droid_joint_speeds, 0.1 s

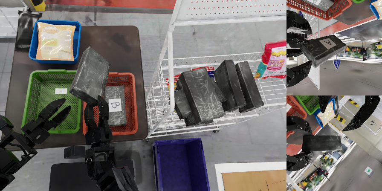R joints 30 -22 27 -126 34 16 -23, 390 -107 188, 99 13 -4, 13 -75 65, 48. L joints 9 41 -43 -124 110 -9 -2, 378 -15 198, 73 -68 -9, 5 -8 100, 78. Camera 171 -218 867, 32 -10 -94, -5 -99 9

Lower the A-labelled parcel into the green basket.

[0.09, 0.27, -0.24, 0.27, -1.63, -1.11, 0.19, 0.97, 0.00, 0.01, 0.00, 0.00, 0.02, 0.01, 0.01, 0.20]
